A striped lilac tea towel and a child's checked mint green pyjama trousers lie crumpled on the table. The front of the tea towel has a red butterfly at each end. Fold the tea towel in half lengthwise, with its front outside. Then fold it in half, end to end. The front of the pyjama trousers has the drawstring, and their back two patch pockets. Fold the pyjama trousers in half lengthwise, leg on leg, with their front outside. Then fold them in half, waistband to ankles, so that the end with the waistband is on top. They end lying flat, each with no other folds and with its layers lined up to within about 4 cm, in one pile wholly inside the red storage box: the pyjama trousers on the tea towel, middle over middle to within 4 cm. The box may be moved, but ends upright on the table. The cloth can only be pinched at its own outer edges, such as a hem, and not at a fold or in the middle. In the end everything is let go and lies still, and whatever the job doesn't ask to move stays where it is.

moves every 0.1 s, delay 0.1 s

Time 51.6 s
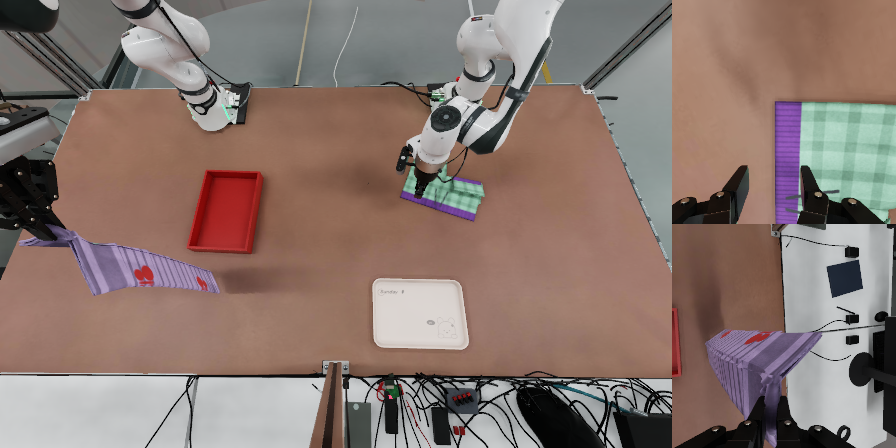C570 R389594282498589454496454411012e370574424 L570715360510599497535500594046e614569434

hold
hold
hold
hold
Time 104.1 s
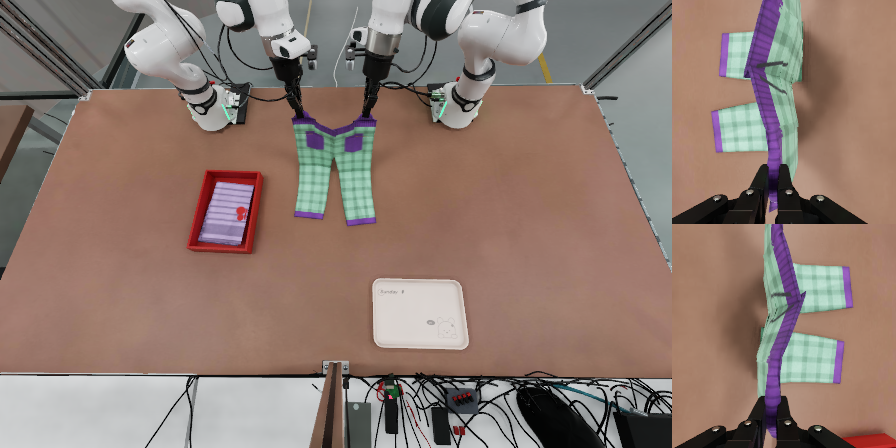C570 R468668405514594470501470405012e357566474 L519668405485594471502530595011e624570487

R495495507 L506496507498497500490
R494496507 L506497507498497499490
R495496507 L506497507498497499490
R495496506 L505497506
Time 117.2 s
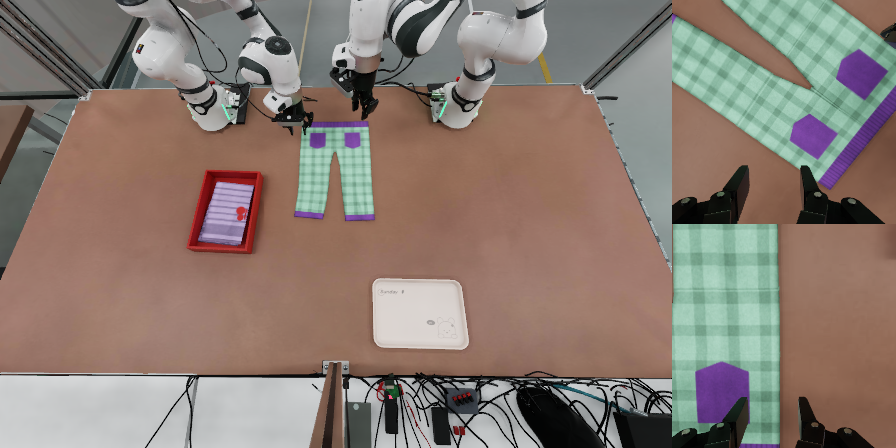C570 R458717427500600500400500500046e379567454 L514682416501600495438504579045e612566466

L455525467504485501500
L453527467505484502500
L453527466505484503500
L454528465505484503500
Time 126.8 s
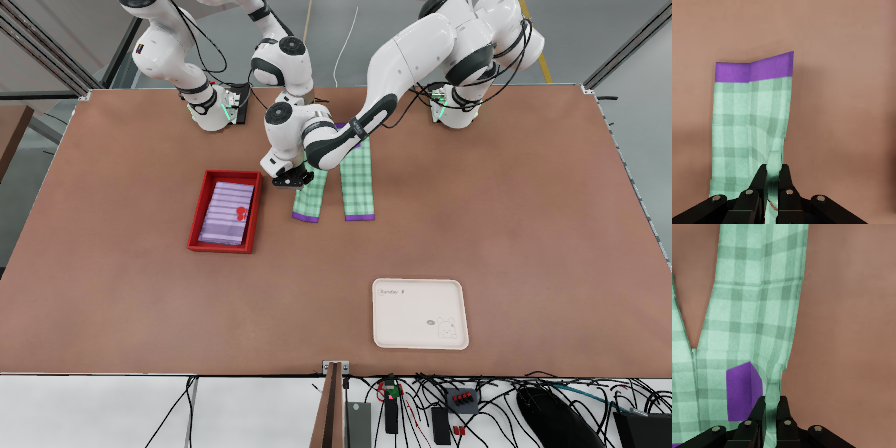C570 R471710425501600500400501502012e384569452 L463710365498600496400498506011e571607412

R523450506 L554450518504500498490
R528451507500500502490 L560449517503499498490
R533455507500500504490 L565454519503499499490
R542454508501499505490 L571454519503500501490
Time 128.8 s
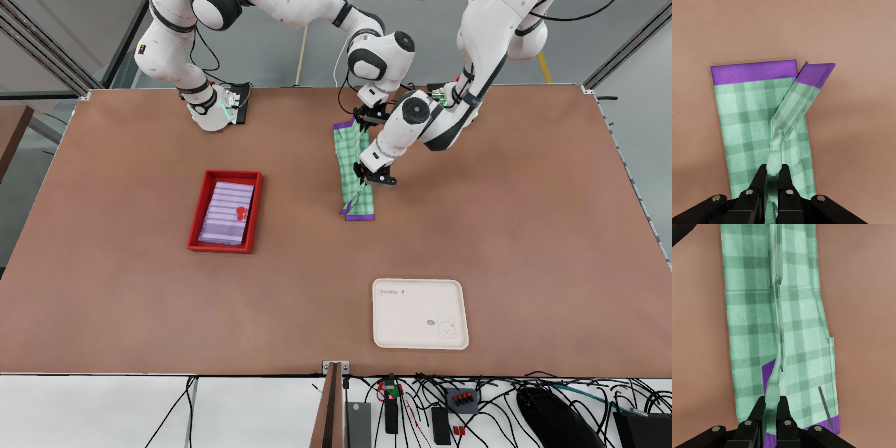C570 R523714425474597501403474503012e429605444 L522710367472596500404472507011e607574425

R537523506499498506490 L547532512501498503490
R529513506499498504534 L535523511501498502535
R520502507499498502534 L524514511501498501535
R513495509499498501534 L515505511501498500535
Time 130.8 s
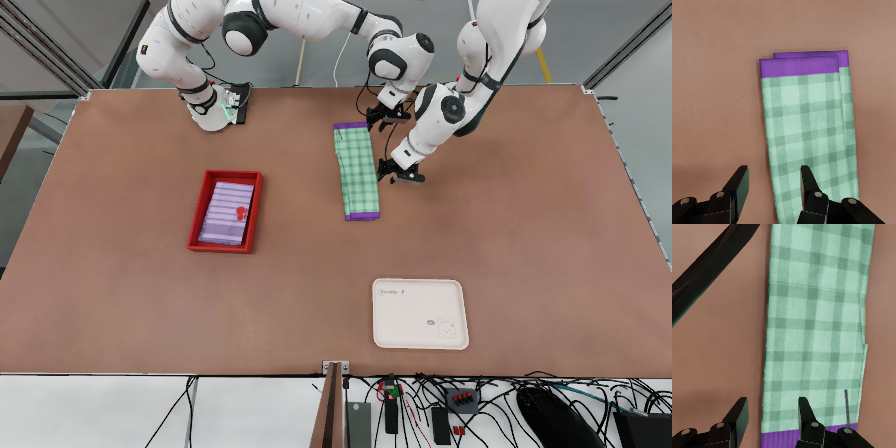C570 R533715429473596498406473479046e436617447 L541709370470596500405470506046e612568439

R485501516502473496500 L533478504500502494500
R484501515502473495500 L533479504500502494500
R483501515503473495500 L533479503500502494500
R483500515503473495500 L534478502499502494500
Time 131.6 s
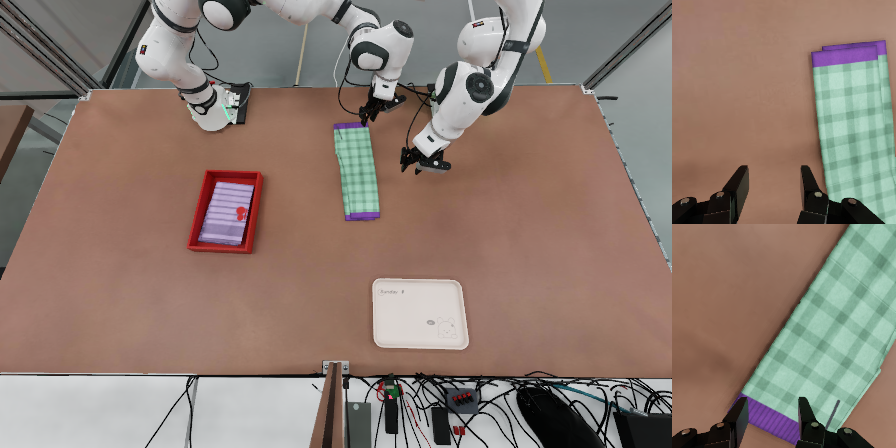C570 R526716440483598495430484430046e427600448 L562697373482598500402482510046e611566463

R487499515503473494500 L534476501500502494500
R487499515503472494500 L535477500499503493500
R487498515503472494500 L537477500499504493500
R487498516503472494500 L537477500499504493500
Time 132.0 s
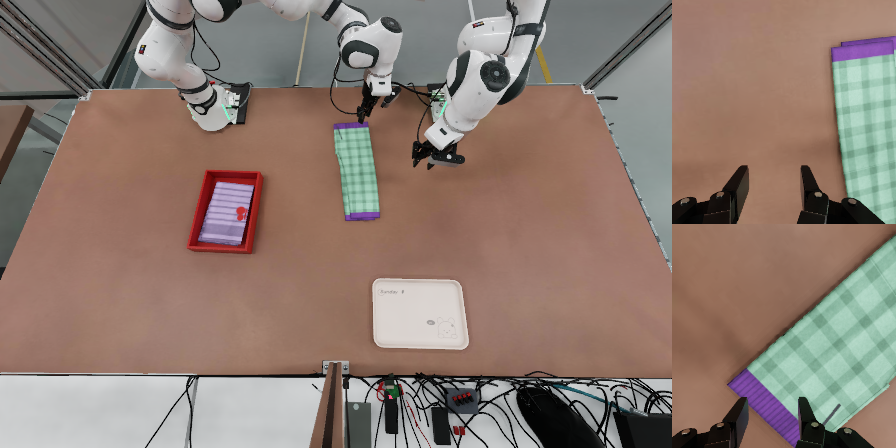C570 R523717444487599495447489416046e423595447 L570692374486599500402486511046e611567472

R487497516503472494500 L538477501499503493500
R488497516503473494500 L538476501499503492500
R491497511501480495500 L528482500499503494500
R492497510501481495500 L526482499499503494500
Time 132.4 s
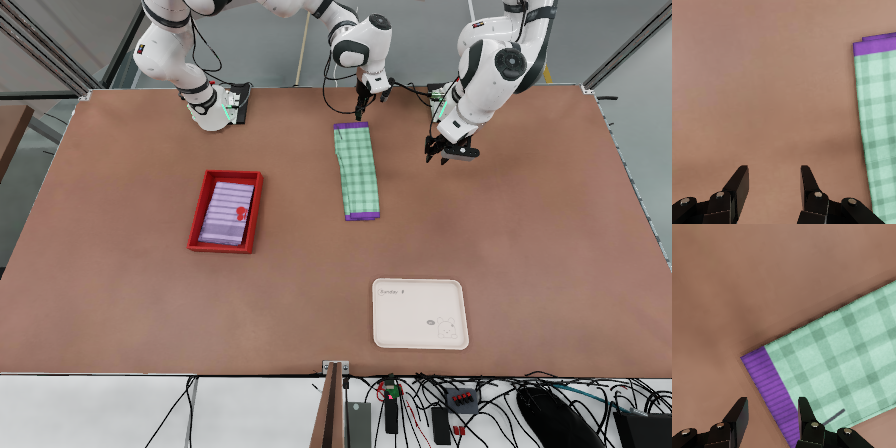C570 R519717449492600497468495405046e420591447 L579687375492600500401492513046e611568479

R494497509501482495500 L525484499500503495500
R495497509501482495500 L525484498500503495500
R497496506501487495500 L520486497500502496500
R497496506501488496500 L518487497500502496500
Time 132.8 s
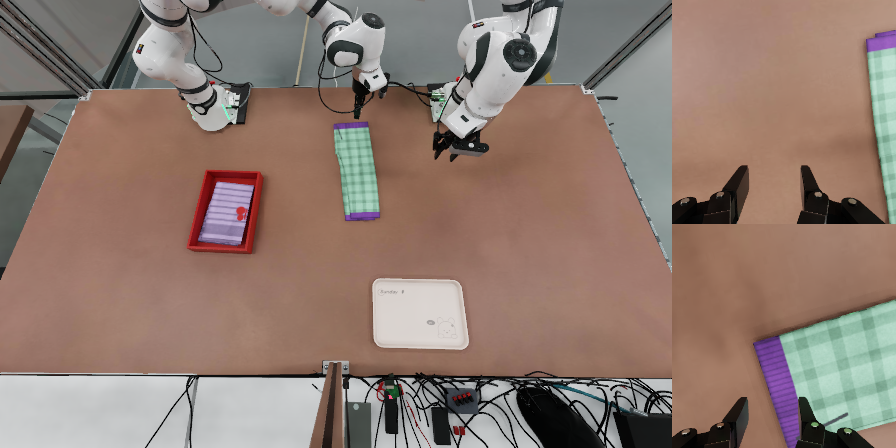C570 R517717451495600499482498402046e418589446 L584684375495600499401495514046e611570483

R498495506500489496500 L517488498500502496500
R499495506500489496500 L517489498500502496500
R499496506500490496500 L517489498500502496500
R499496506500490496500 L516488498500502496500
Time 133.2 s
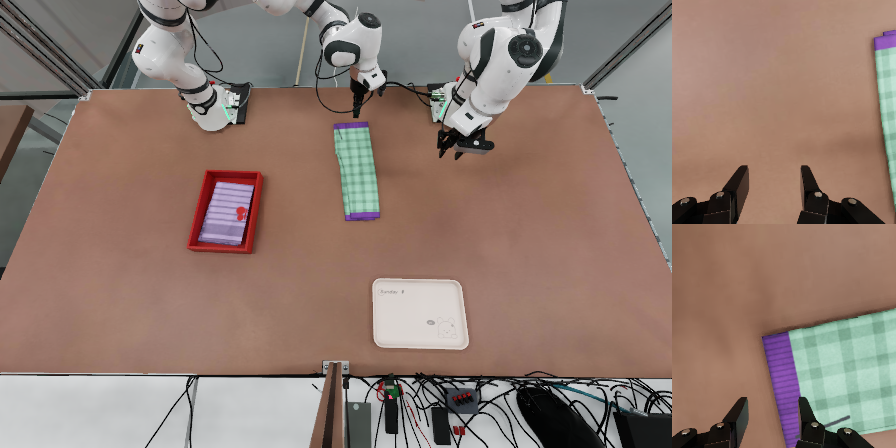C570 R516717453496600500490499401046e417588446 L587683376497600499401497514046e610570485

R499496505500490496500 L516488497500502496500
R499495505500490496500 L516488497500502497500
R500495503500492496500 L513490497500502497500
R501495502500494496500 L511491497500502497500
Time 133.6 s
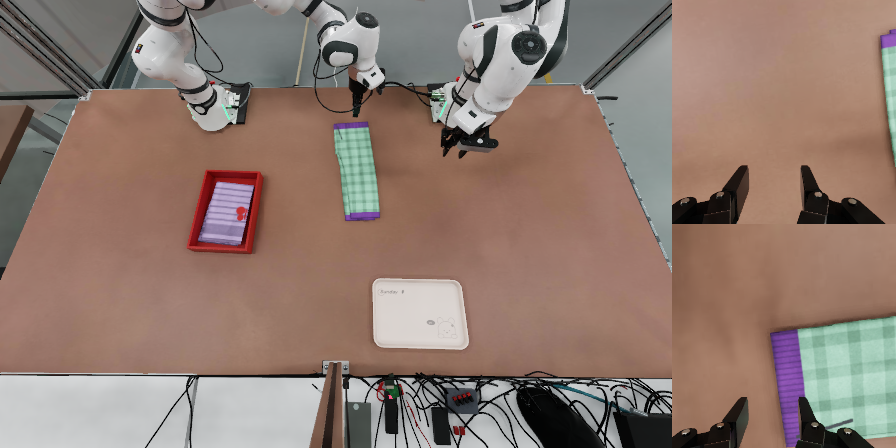C570 R515718454497600501497500400046e416588446 L589681376498600499401498515046e610571487

R502495501499496496500 L509493497500502498500
R502495502499496497500 L508493496500502498500
R503495502499497497500 L508493496
R502495502499497497500 L507493496
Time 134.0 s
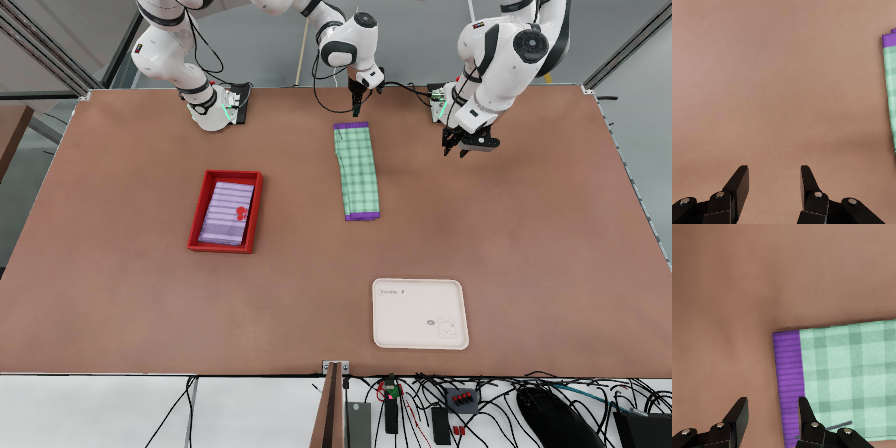C570 R515717454498600500499500400046e415587445 L590681376499600499401499515046e610571487

R501497500 L505494497
L501495498
L498496498
L496498499
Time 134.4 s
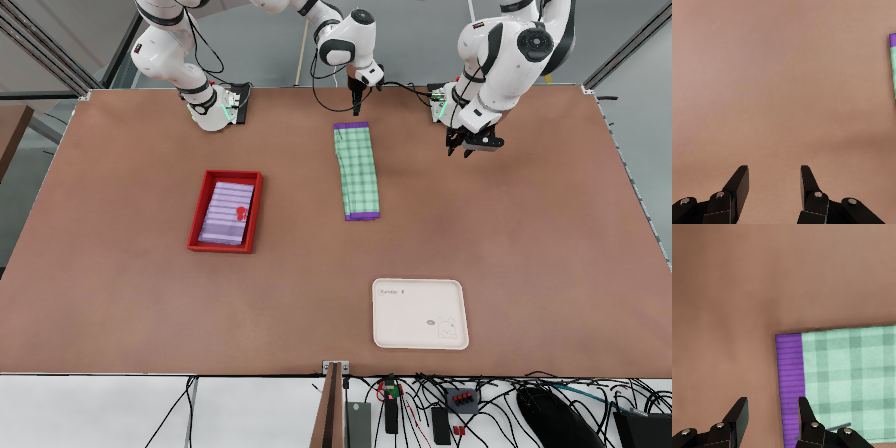C570 R515716454500600499501499400046e414586445 L592679375500600499401500516046e611571487

L496499500
L497501500
L498501500
hold
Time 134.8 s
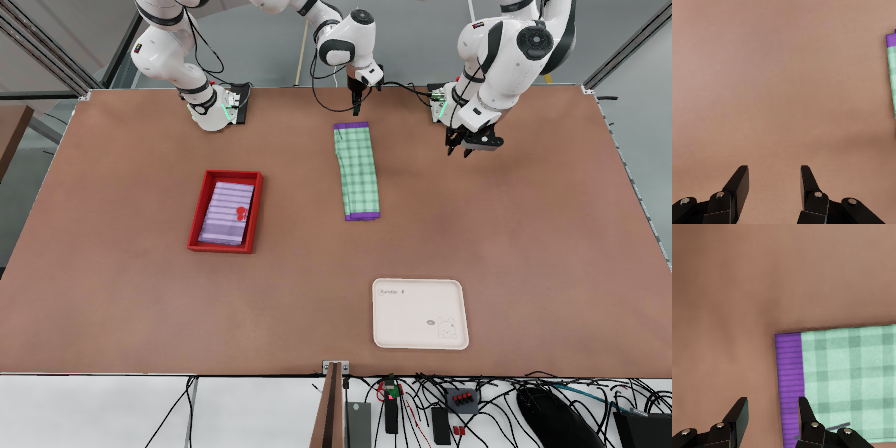C570 R515716454500600499501499400046e414586445 L592679375500600499401500517046e611571487

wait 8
R501514496501497501500
R502526493501495501500
R502528492501495500500
R503533494501497500500
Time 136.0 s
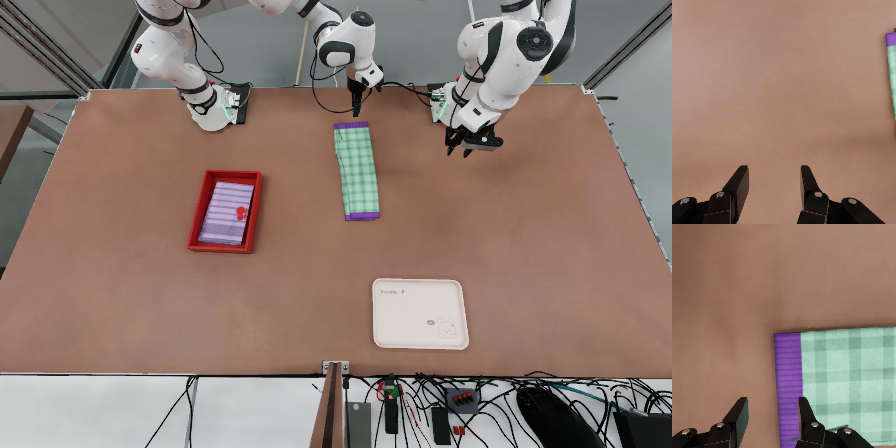C570 R515719453500600499504499400046e415588445 L592679375500600499401500517046e611571487

R503533497
R502530499
R503526500
R504518500
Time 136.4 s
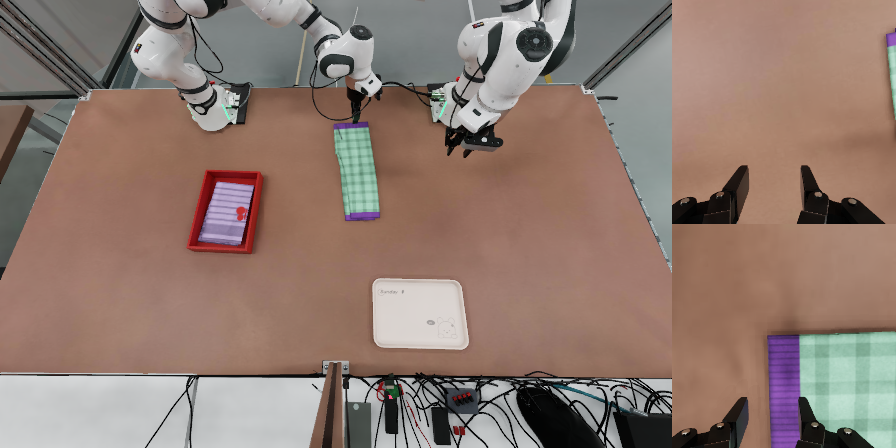C570 R515727452500600500506500400046e418591443 L591679375500600499401500516046e611571487

R504515500
R505513500
R505514500
R505516500
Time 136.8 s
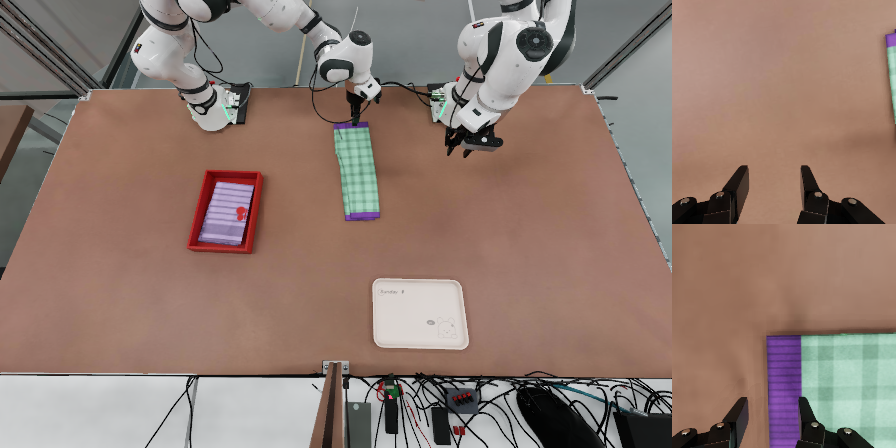C570 R515729452500600501506501400046e420592442 L591679375500600499401500516046e611571487

R505515500
R505515500
R505514500
R506512500
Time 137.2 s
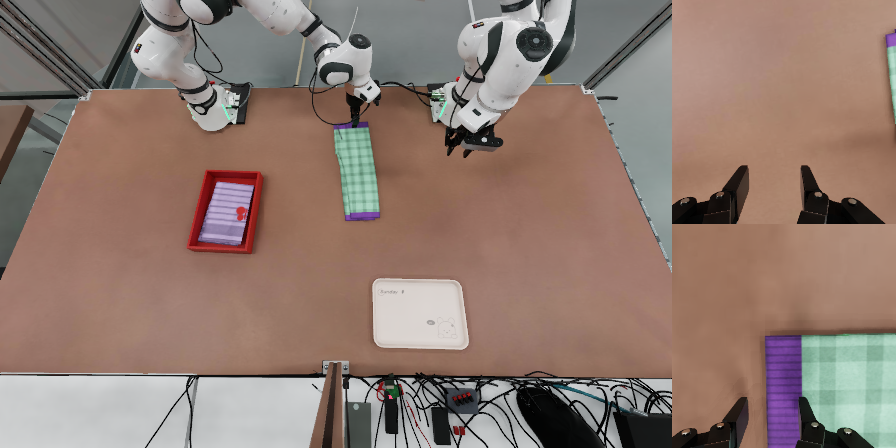C570 R514732452500600501507501400046e420593442 L591679375500600499401500516046e611571487

R506510500
R506508500499501500460
R506507500499501500460
R506507500499501500460
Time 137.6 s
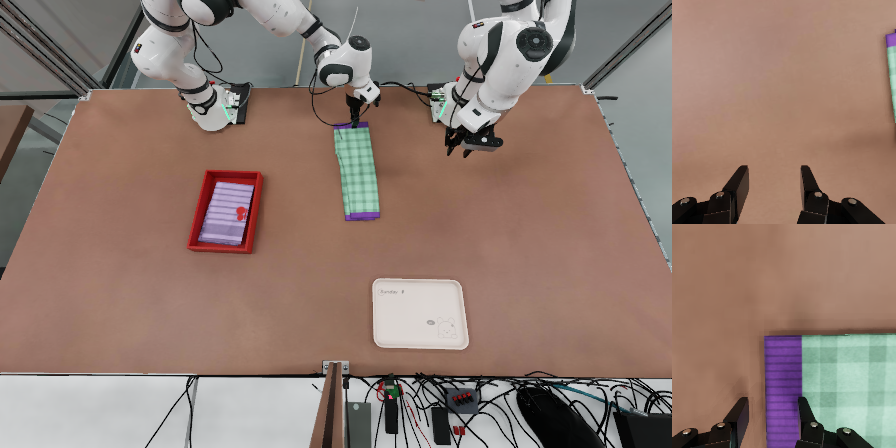C570 R514733452500600501507500400029e421594442 L591679375500600499401500516046e611571487

R505507501499501501472
R503508500500502501487
R502507500500501501488
R501506500500501501488
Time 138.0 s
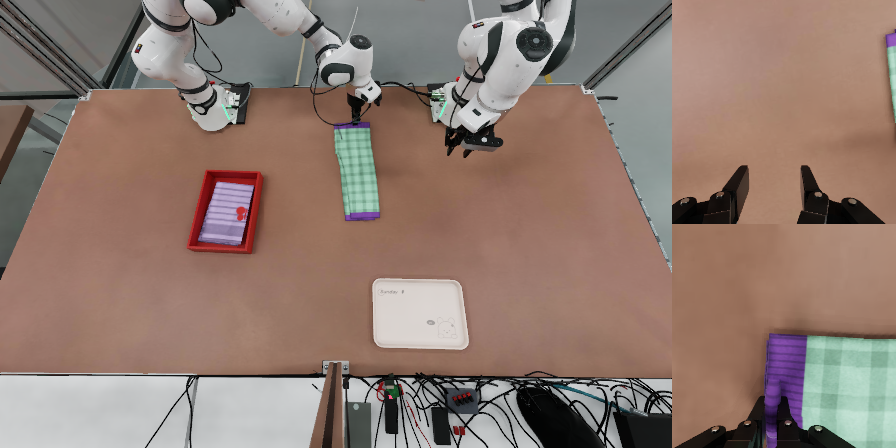C570 R516733452501600500506500400012e422594443 L591679375500600499401500516046e611571487

R500506500
R499506500
R499506500
R498506500
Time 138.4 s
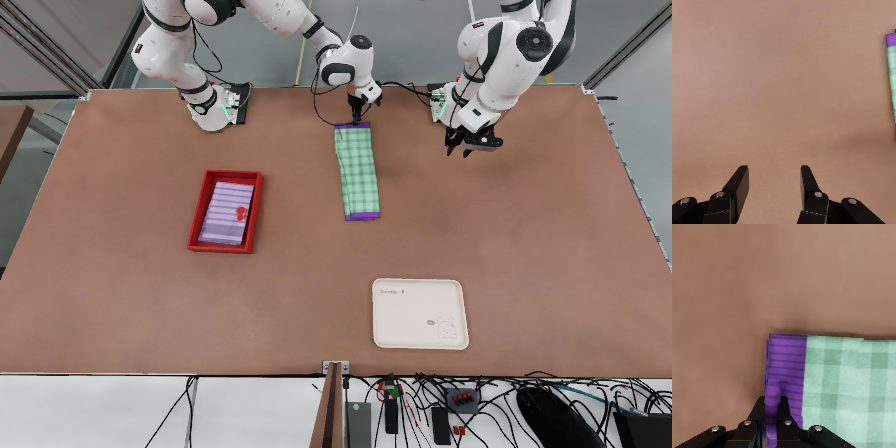C570 R516733452501600500505499400012e422595443 L591679375500600499401500516046e611571487

R498506500
R498506500
R498506500
R498506500
R498506500
R498506500
R498506500
R498506500
R498506500
R498506500
R497506500
R497506500
R497506500
R497493499
R497479497
R495463492
R493447487
R486431479
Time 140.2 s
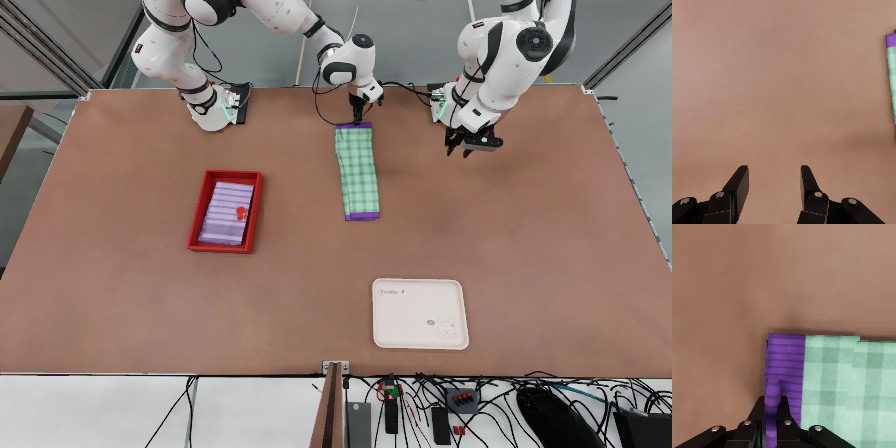C570 R518729450501600498505498400012e420593443 L591679375500600499401500516046e611571487

R479420473
R478435480
R473435480
R470436481502498501490
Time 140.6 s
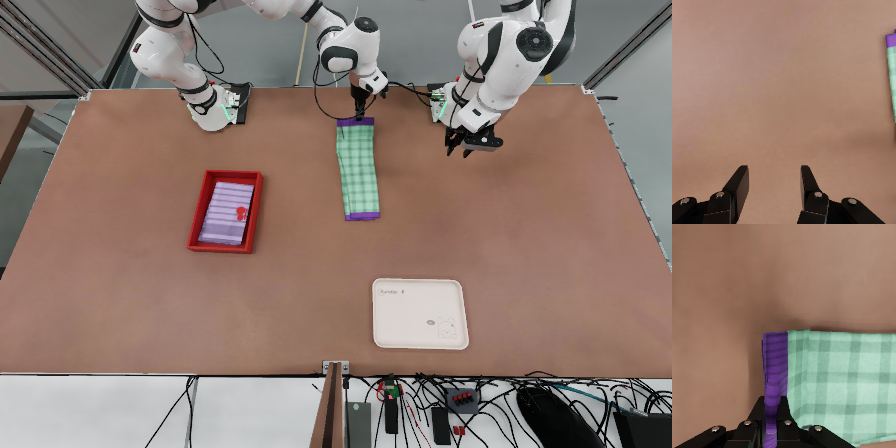C570 R518711441501600498504498400012e413586442 L591679375500600499401500516046e611571487

R467431479503498501490
R465425476
R461424476
R458425478
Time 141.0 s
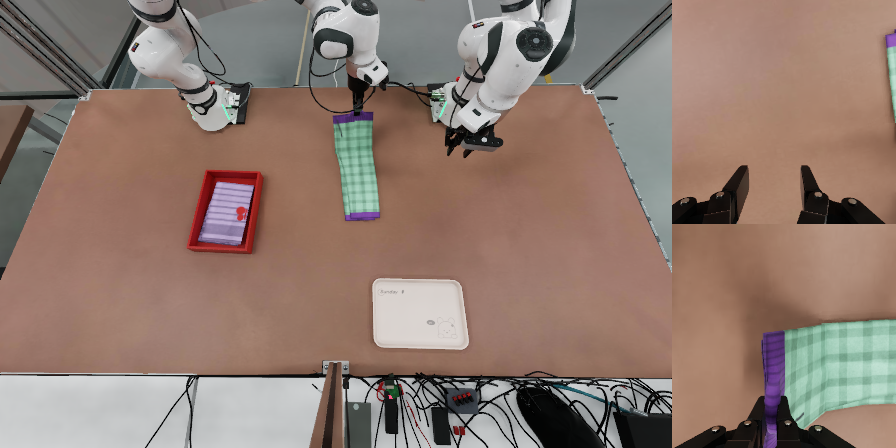C570 R514693432501600499504499400012e403579444 L591679375500600499401500516046e611571487

R453428482
R450431485
R446433487
R443435488
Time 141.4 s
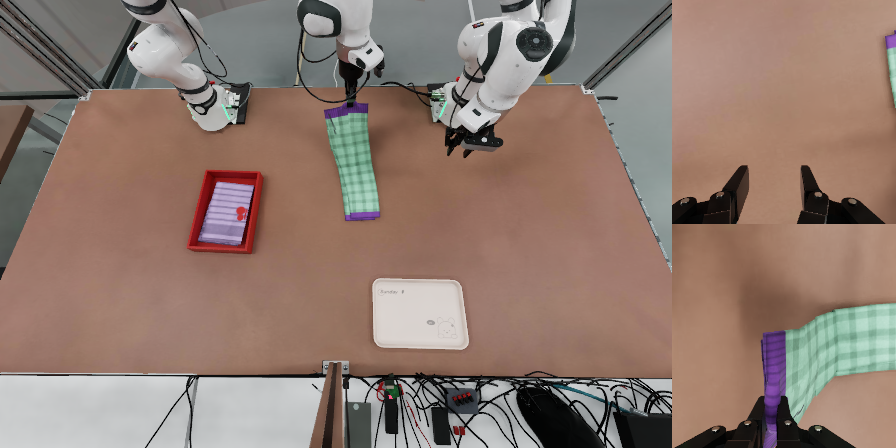C570 R505674424500600499504499400012e392572448 L591679375500600499401500516046e611571487

R439437490
R436439492
R433441495
R431443497
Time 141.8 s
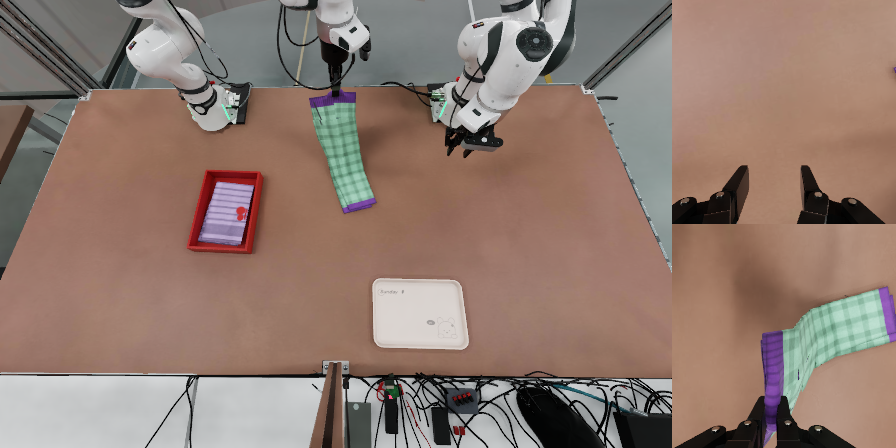C570 R490654417499600499505499400012e378567456 L591679375500600499401500516046e611571487

R429445498
R429446499
R429447500
R431448501
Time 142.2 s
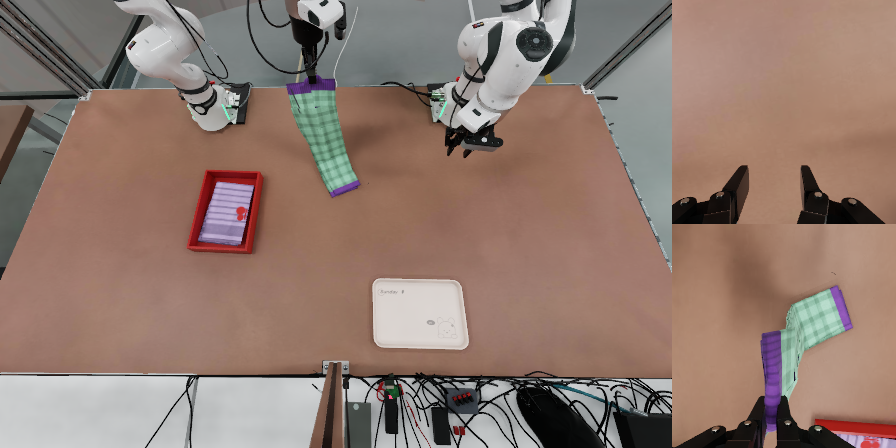C570 R475639413498600498504498400012e367565462 L591679375500600499401500516046e611571487

R433451502
R434454503502498498490
R436459504502498498490
R438463504502498498490
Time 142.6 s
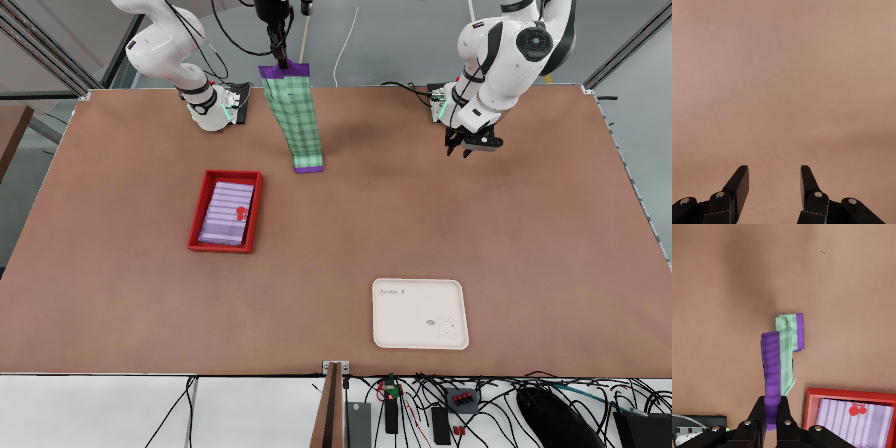C570 R458624409498600498504498400012e356566469 L591679375500600499401500516046e611571487

R441468505503499498490
R444473505503499498490
R455481506503499498490
R456483507503499498490
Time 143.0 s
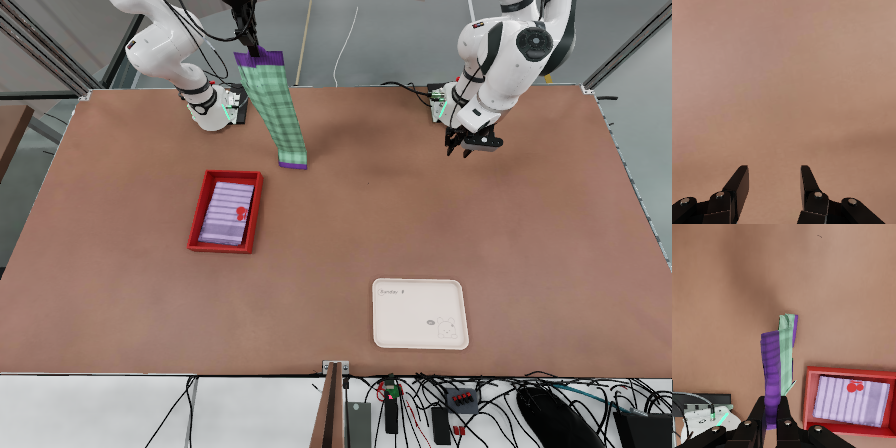C570 R443615407499600501502501400012e349567473 L591679375500600499401500516046e611571487

R454485507503499499490
R461489508502498499490
R458489507502498498490
R453490507502499498490
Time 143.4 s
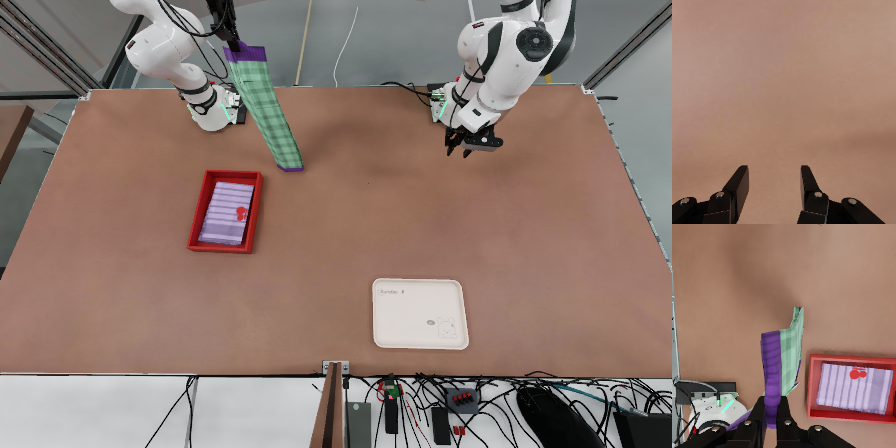C570 R434612406499600504501504400012e344568475 L591679375500600499401500516046e611571487

R447491507503499499490
R443492507503499499490
R443493507503499498490
R444494508503499498490
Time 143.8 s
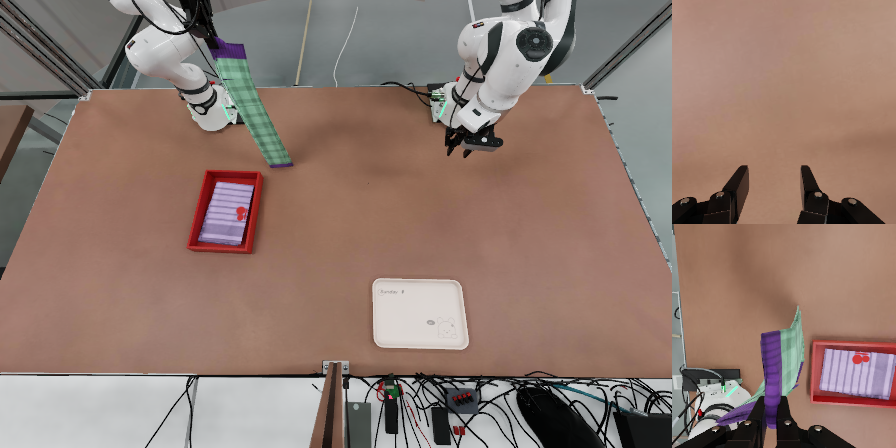C570 R419608403499600508498508400012e340570477 L591679375500600499401500516046e611571487

R444495509503499498490
R445495510503499498490
R449496511502499498490
R454497511502499498490
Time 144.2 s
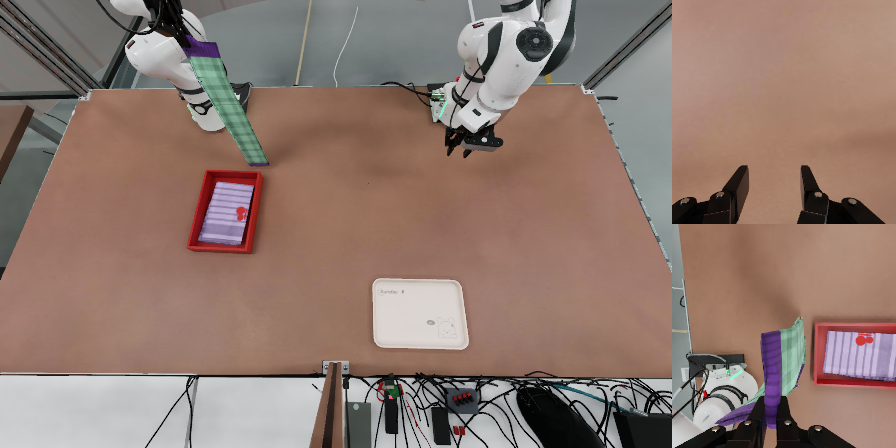C570 R406606402499599511495511401012e336571479 L591679375500600499401500516046e611571487

R461498512
R472500513501497498490
R477501513501497498490
R479501514501497498490
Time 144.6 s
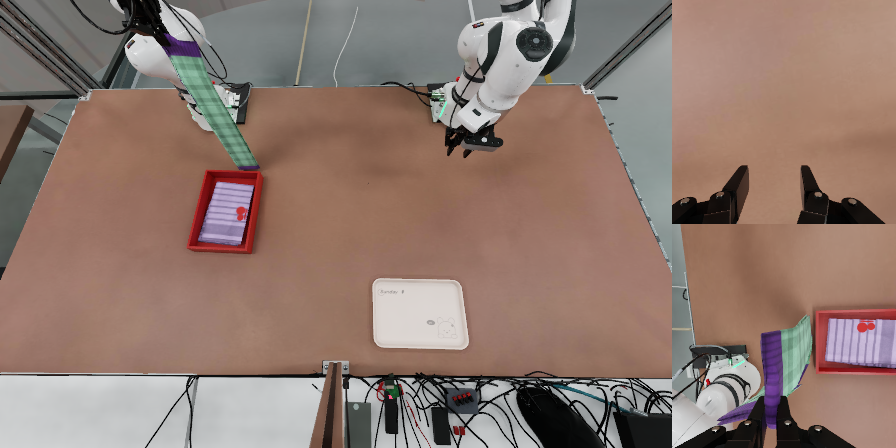C570 R398604401500599512494512401012e333573480 L591679375500600499401500516046e611571487

R479501513501497499490
R479500513500497498490
R480499513500497498490
R481499514500497498490
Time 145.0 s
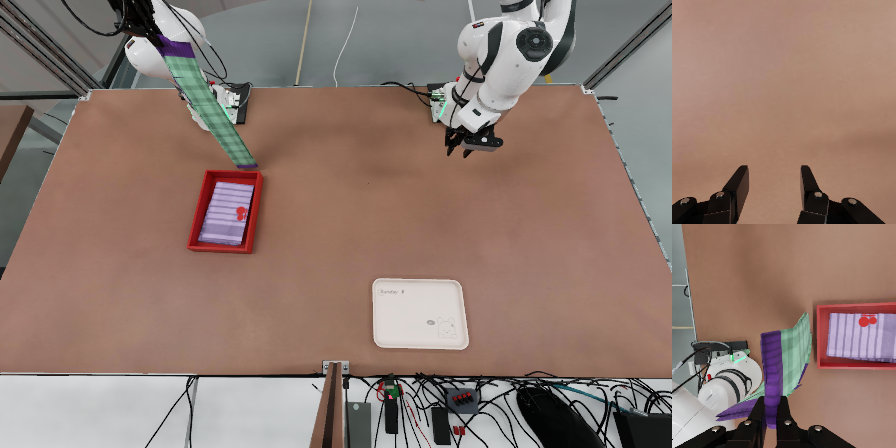C570 R395605401499599514493513401012e332573481 L591679375500600499401500516046e611571487

R482499514500497498490
R483498514500497498490
R486499514500496498490
R488499514500496498490
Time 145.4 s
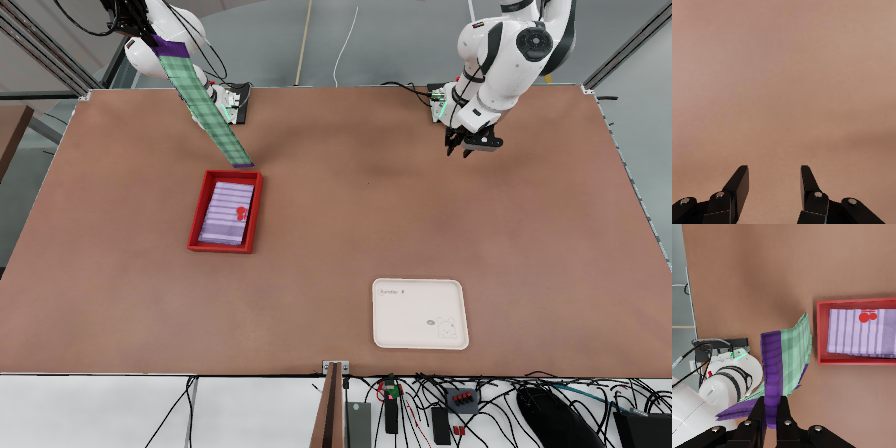C570 R392604401499599514492514401012e332573481 L591679375500600499401500516046e611571487

R490499514500496498490
R491499514500496498490
R491499514500496498490
R492499514499496498490
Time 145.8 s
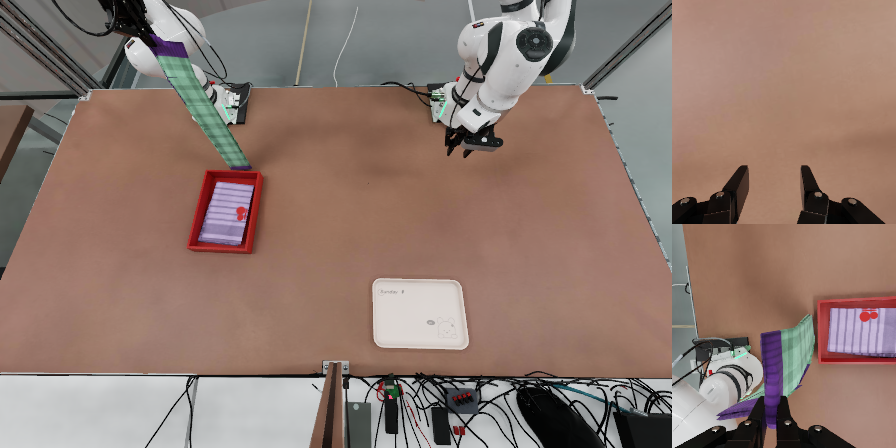C570 R391604401499599515493515401012e331574482 L591679375500600499401500516046e611571487

R493499512499497498490
R496501510
R499503507
R501504504
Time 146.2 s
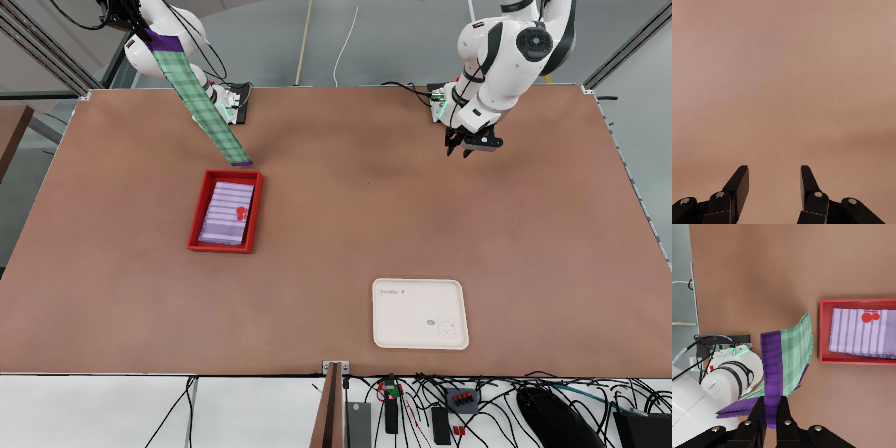C570 R389603404500599513496513401012e330575484 L591679375500600499401500516046e611571487

R503504501
R504502498
R504501497
R504499496
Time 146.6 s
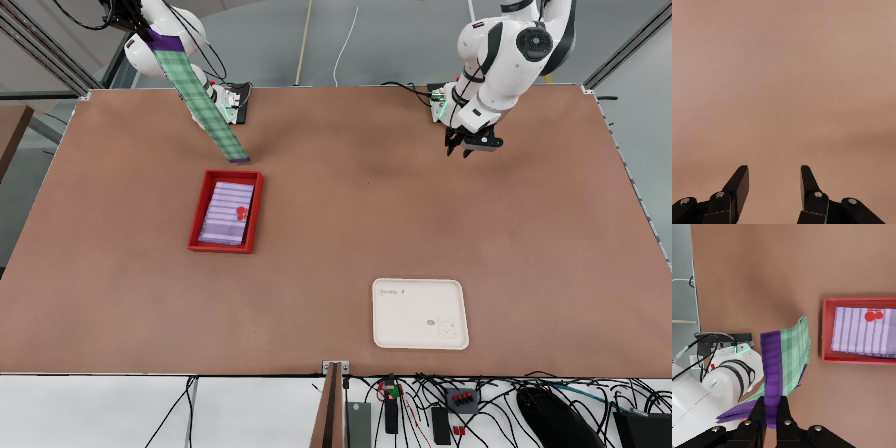C570 R389604405500599514496514401012e329576485 L591679375500600499401500516046e611571487

R503499497
R503499498
R503499498
R502499499
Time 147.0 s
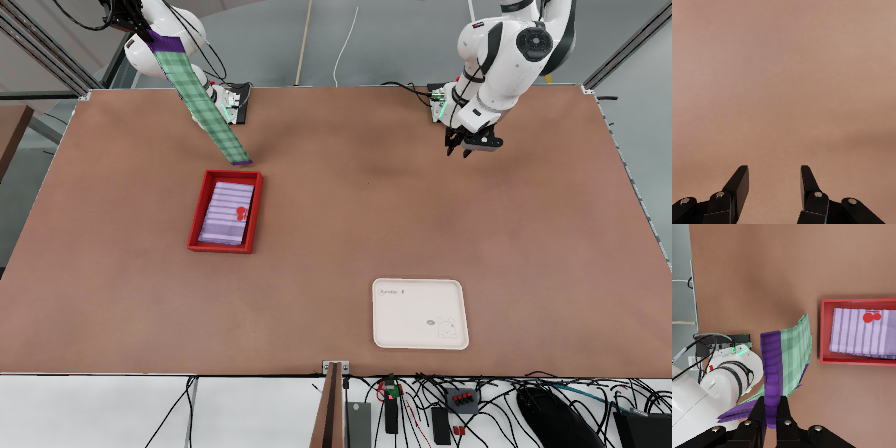C570 R389604404500599513496513401012e329576485 L591679375500600499401500516046e611571487

R502499499
R502499499
R501499499
R501499499
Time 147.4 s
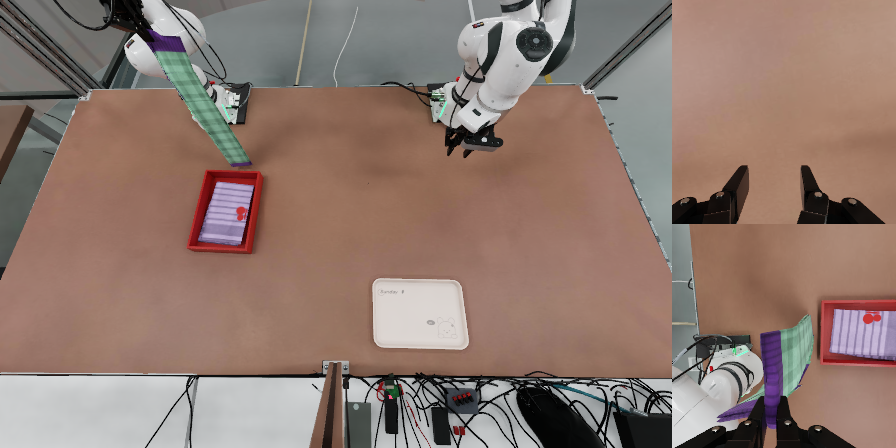C570 R389604405501599513496513401012e329576485 L591679375500600499401500516046e611571487

R501499498
R501499498
R501499499
R500498499
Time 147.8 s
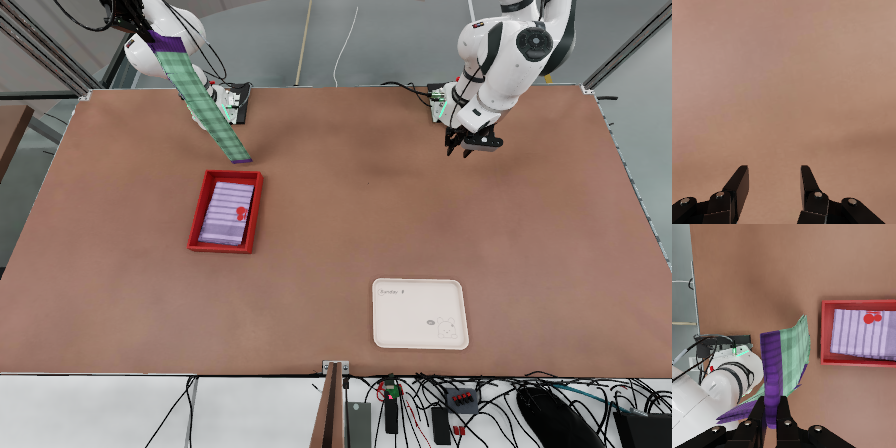C570 R390605404500599514496514401012e329576485 L591679375500600499401500516046e611571487

R500498499
R499498500
hold
hold
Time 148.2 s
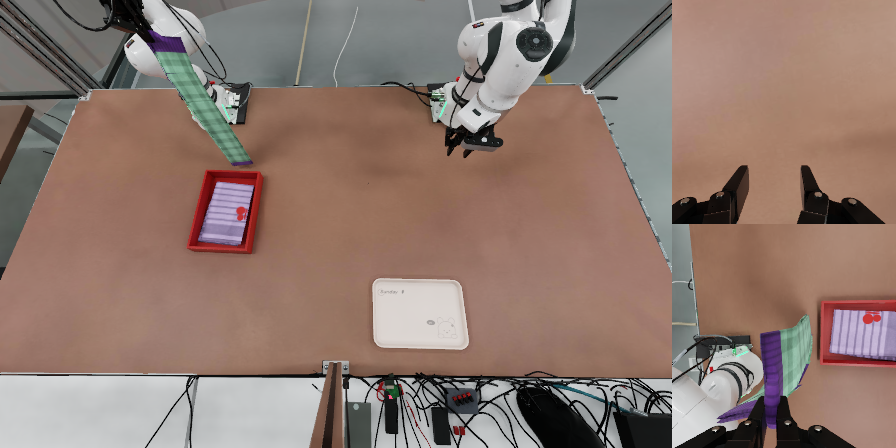C570 R390604404501599513496513401012e330575485 L591679375500600499401500516046e611571487

hold
hold
hold
hold
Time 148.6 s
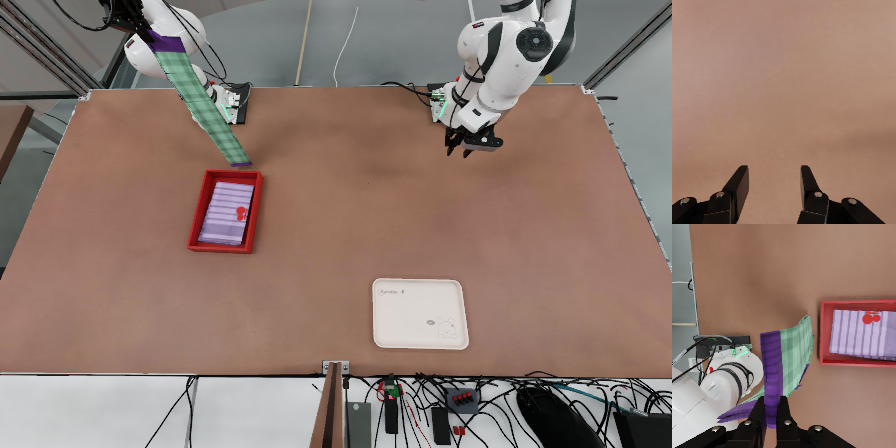C570 R390604404501599513496513401012e330575485 L591679375500600499401500516046e611571487

hold
hold
hold
hold
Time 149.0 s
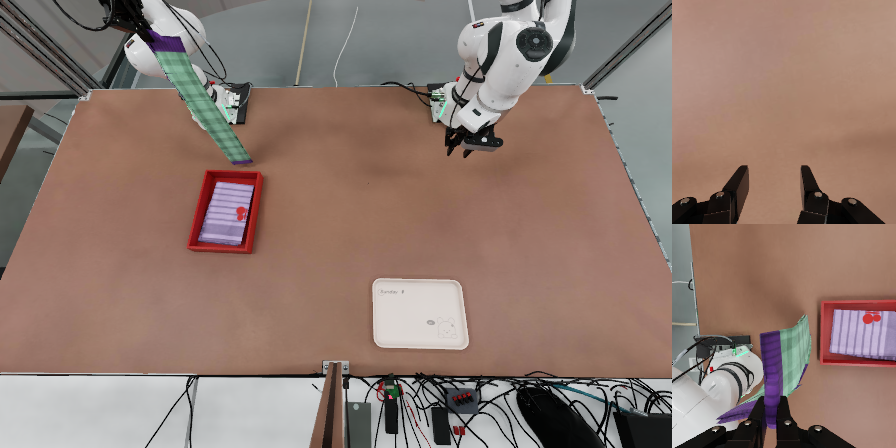C570 R390604404501599514496514401012e330575485 L591679375500600499401500516046e611571487

hold
hold
hold
hold
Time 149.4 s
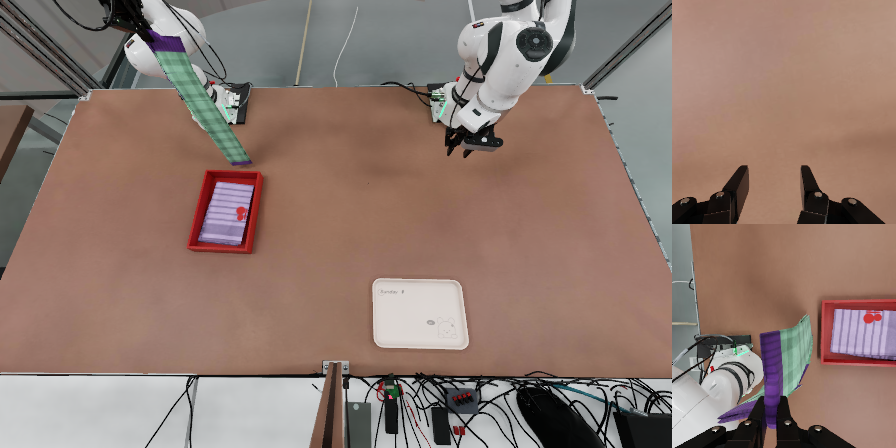C570 R389604404500599514496514401012e330575485 L591679375500600499401500516046e611571487

hold
hold
hold
hold
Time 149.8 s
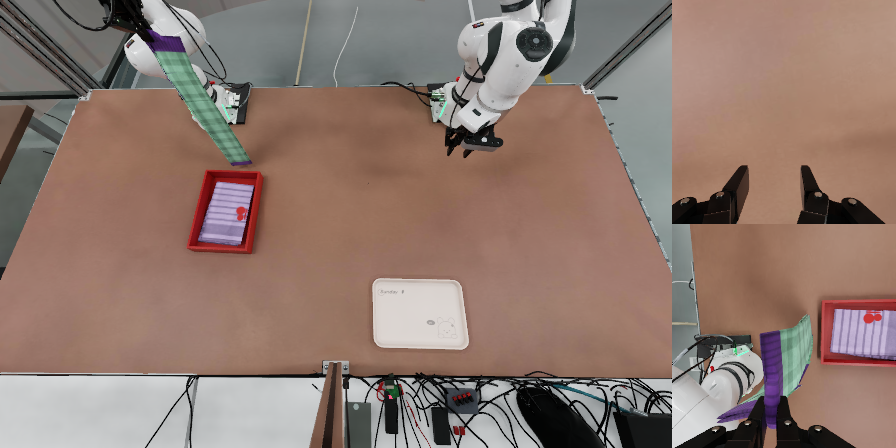C570 R389604404500599514496514401012e330575485 L591679375500600499401500516046e611571487

hold
hold
hold
hold
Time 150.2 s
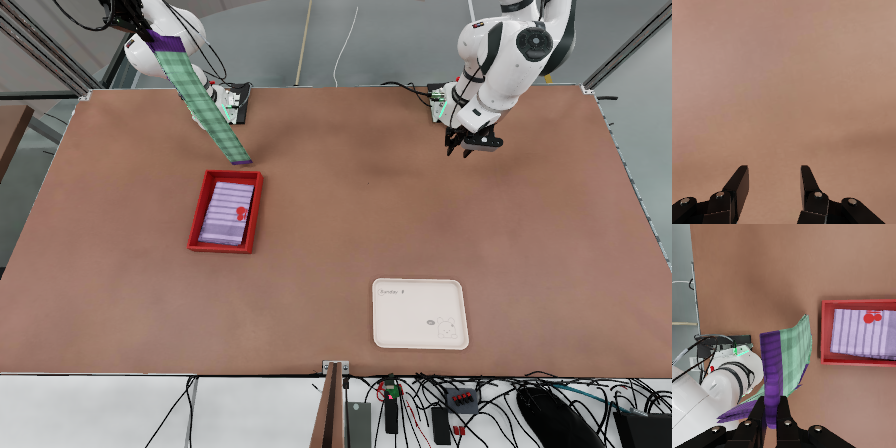C570 R389604404500599514496514401012e330575485 L591679375500600499401500516046e611571487

hold
hold
hold
hold
hold
